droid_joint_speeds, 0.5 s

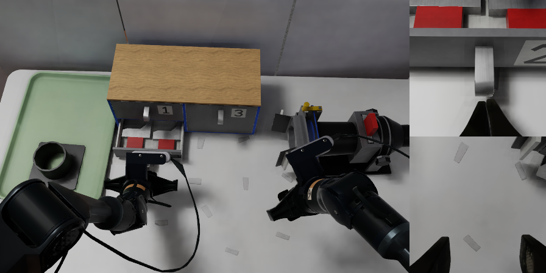R joints 28 73 -46 -5 47 5, 245 -177 174, 30 16 -94, 46 -89 0, 49. L joints -38 115 -37 -54 -32 19, 344 145 29, 69 -1 -72, 0 -100 1, 0. Camera -17 -7 956, 44 1 -90, 3 -100 0

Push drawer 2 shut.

[0.00, 0.00, 0.00, 0.00, 0.00, 0.00, 0.51, 0.23, 0.18, -0.47, -0.13, 0.24, 0.39, 1.00]
